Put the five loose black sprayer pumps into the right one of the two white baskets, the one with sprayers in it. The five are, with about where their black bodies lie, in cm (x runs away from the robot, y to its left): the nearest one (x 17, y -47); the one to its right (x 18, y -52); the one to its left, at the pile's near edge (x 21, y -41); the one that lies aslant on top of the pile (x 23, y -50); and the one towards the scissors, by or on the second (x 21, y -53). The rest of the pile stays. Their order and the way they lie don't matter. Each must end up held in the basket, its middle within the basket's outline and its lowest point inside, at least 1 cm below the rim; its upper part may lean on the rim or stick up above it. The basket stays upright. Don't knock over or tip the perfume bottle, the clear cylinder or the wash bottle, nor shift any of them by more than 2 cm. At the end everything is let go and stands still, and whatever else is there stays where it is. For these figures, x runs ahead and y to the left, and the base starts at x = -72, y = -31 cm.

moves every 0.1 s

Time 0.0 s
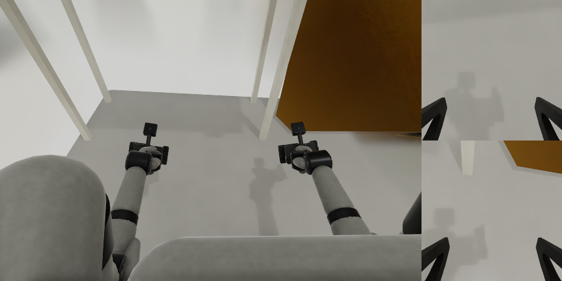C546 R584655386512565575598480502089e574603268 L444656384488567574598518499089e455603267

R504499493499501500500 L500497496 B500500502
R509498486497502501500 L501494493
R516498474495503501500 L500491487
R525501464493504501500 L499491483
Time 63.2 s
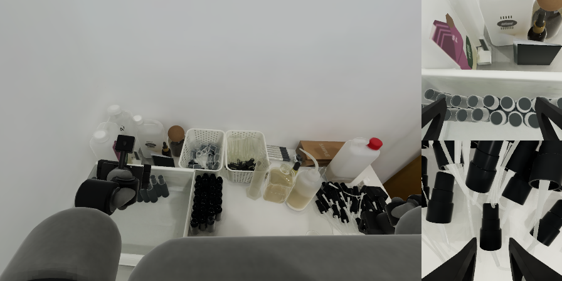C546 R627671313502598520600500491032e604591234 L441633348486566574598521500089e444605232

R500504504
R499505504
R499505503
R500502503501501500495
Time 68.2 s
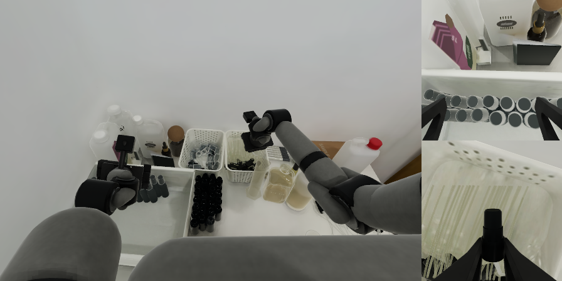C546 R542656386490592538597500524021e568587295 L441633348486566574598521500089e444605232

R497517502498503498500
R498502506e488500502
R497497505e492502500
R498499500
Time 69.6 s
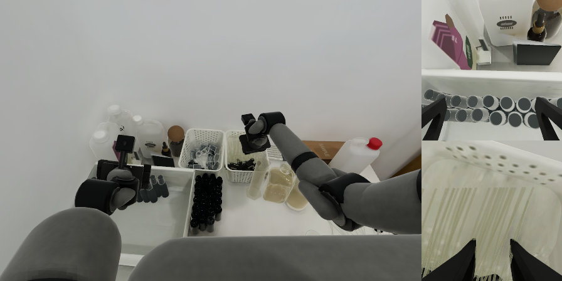C546 R541659387492592539597499522032e564588296 L441633348486566574598521500089e444605232

hold
hold
hold
R501491500501499501500
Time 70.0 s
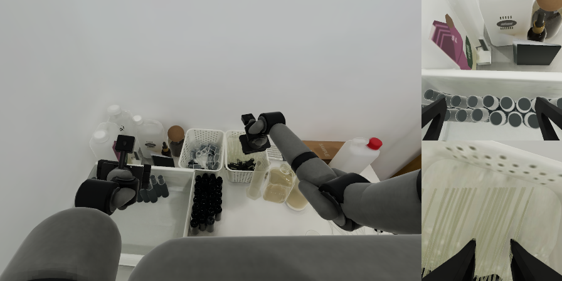C546 R541659387492592539597499522033e564588296 L441633348486566574598521500089e444605232

R502483500502497502500
R505470499504495504500
R507463497505494504500e521507485
R507454495506491505500e526504485
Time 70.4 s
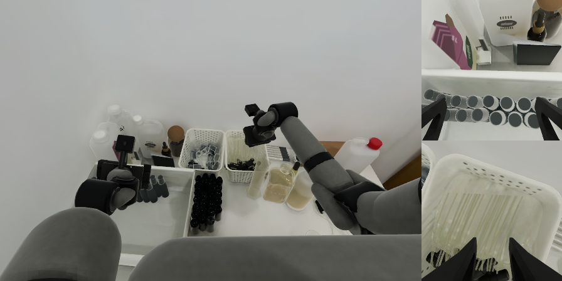C546 R541644387482588543595504531033e572589292 L441633348486566574598521500089e444605232

R508448495507490507500
R517442495507490506500
R522441493507491505500
R530446487505492504500
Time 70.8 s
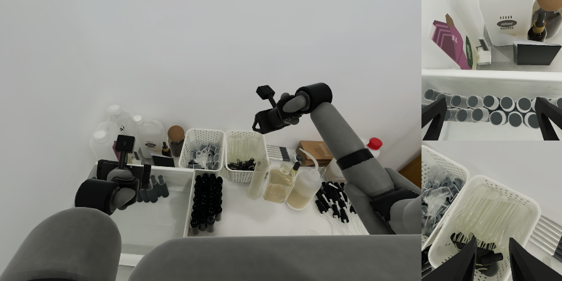C546 R545622384466581547589511544033e586587286 L441633348486566574598521500089e444605232

R537450483504494502500
R548466476502497499500
R551478470500499497500e543480471
R555495465496502495500e540481467
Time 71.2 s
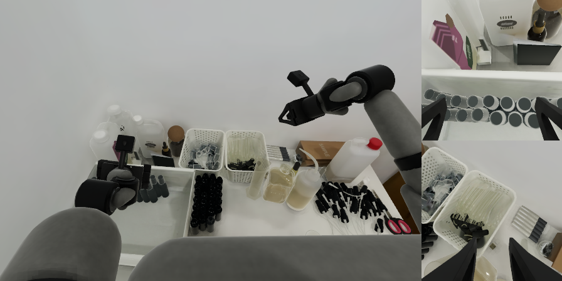C546 R563607374463579548587511548033e602580277 L441633348486566574598521500089e444605232

R557501466496504493500
R557502466496505493500
R554505464495504494500
R552509463495505494500e524481462
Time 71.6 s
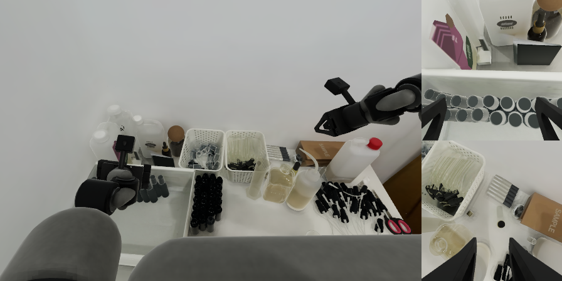C546 R586607361473584547591506541033e613575263 L441633348486566574598521500089e444605232

R551512463495506494500e520483461
R550519463495509494500
R547524462495510495500
R539532460494512498500
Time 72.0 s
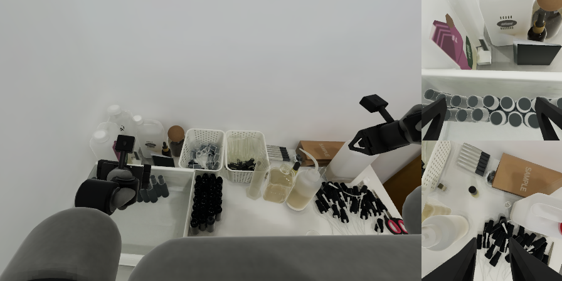C546 R607612348486588546596500528033e616575248 L441633348486566574598521500089e444605232

R539537459494515499500
R537540462496518499500
R536543462496521499500e484521471
R533545463496521500500e482520475
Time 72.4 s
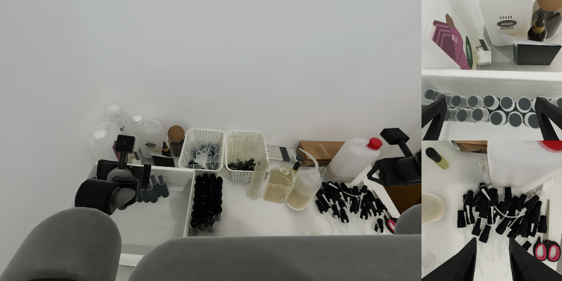C546 R622628332499591541600500503033e610583236 L441633348486566574598521500089e444605232

R534543465497521500500
R532542467498522501500
R532543466498522501500
R527542471497521501500
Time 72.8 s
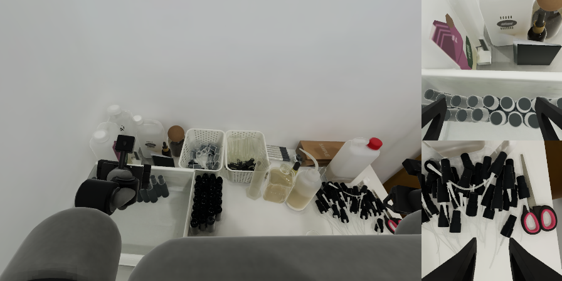C546 R634643320508592538597501477033e603591230 L441633348486566574598521500089e444605232

R521543475495521501500
R511538488495519503500
R505529501495518503500
R500522507496514503500
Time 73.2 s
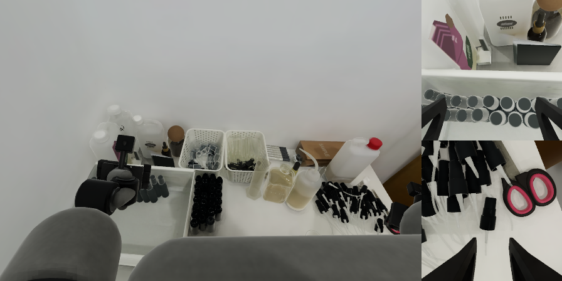C546 R640661312515596525586500449033e594600236 L441633348486566574598521500089e444605232

R498519507497512503500
R499513504497508502500e481511525
R498509503498505502500e483509521
R495503507501503503500
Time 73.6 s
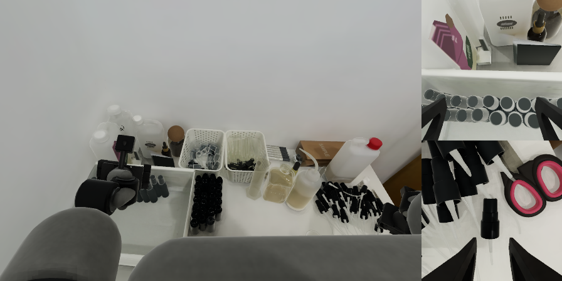C546 R640667313514597519580500440033e588604245 L441633348486566574598521500089e444605232

R500498504
R502497503
R501498502
R501498502
R501498502
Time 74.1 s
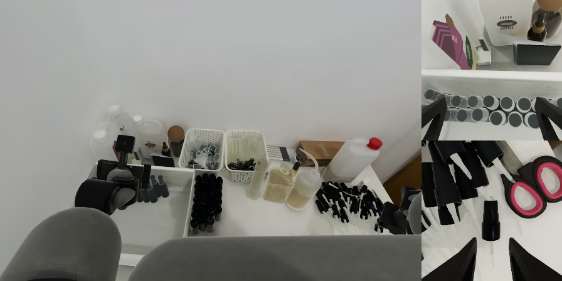C546 R640666313514597519580501440033e587604246 L441633348486566574598521500089e444605232

R500498501
hold
hold
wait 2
R501505501
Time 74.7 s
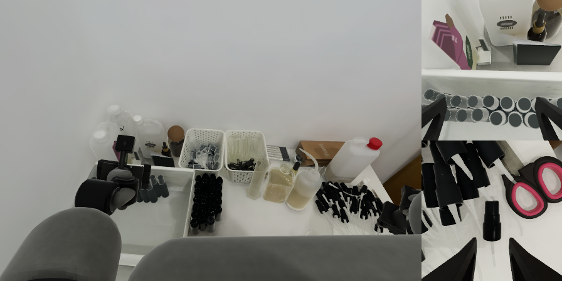C546 R640667313514597519579501439033e587604246 L441633348486566574598521500089e444605232

R501509502499500500500
R501510503
R499506505
R501504504500499500500e496501507
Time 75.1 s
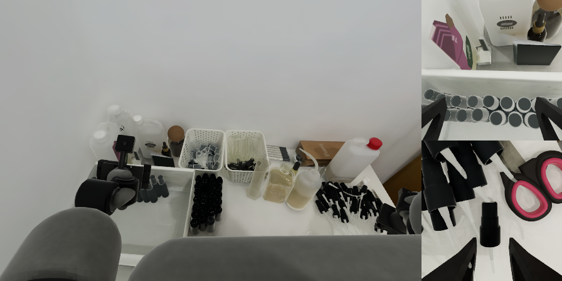C546 R641670313514597517579499439033e587604247 L441633348486566574598521500089e444605232

R501506504e496501509
R496507506
R497508504499500501500
R497507504
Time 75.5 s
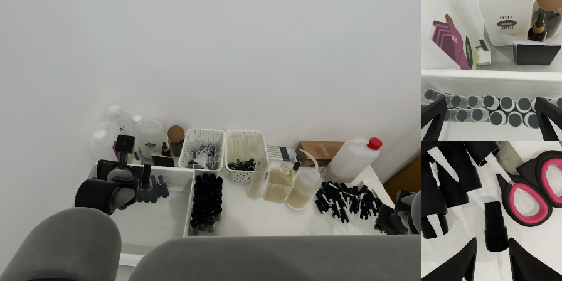C546 R641673313513598515579499439033e586604249 L441633348486566574598521500089e444605232

R498502505501499500495
R499500504501499500495
R499500502501499500495
R499500502501499500495
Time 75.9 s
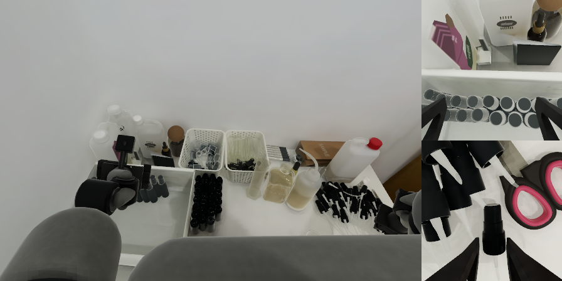C546 R641673314513598516579499439026e586604250 L441633348486566574598521500089e444605232

R499500503501499500495
R499500503501499500495
R498500502500499500495
R500500501500500500495
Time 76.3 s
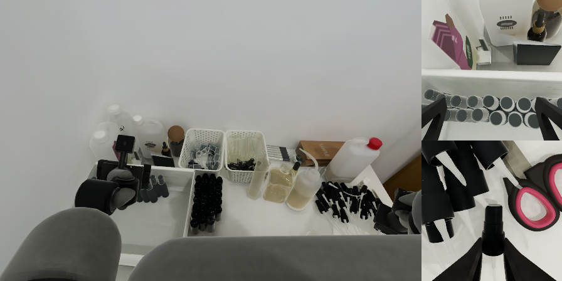C546 R640673314513598516579500439020e586604250 L441633348486566574598521500089e444605232

R500500500500500500495
R500500500500500500495
R500500500500500500508
hold
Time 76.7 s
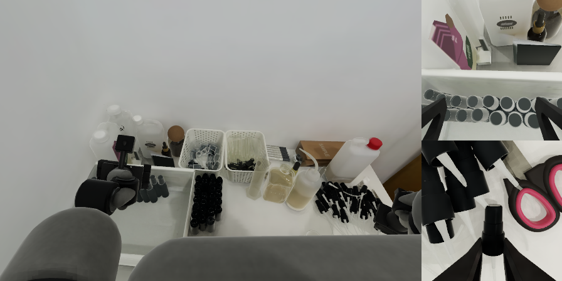C546 R640673314513598517579499439020e587604250 L441633348486566574598521500089e444605232

hold
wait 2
R500495499501498499500
R499490499502496499500
R500481499504493497500
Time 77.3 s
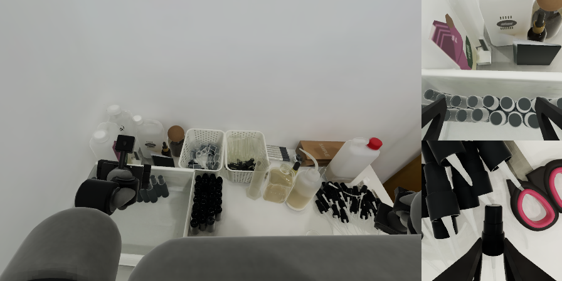C546 R640671315514597519582500443020e587604247 L441633348486566574598521500089e444605232

R501475498505491496500
R500467497506487496500
R501460495507485495500
R494455505507482496500
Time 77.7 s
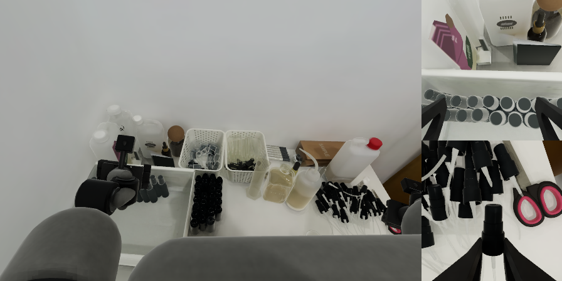C546 R638658316513594532591501459020e592601236 L441633348486566574598521500089e444605232

R485455513505481497500
R476454524504480498500
R474453529503480498500
R471454530502480498500
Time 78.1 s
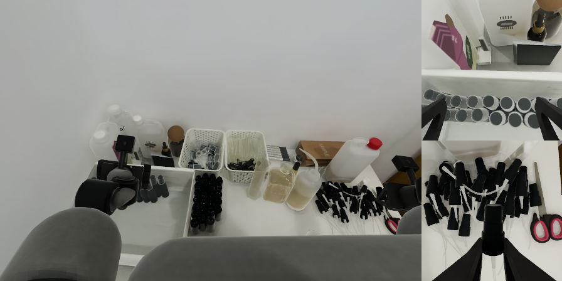C546 R628641325505592540599501486020e601593233 L441633348486566574598521500089e444605232

R472451532503480498500
R471449534504479499500e531467518
R471450533503480499500e531463521
R468454534504481499500
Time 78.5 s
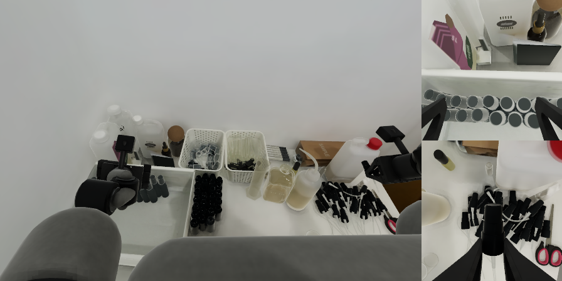C546 R616623338493590543599501514020e611582240 L441633348486566574598521500089e444605232

R462457536505482500500
R454466534504484501500
R452469533504486502500
R450472533505488503500e506480533
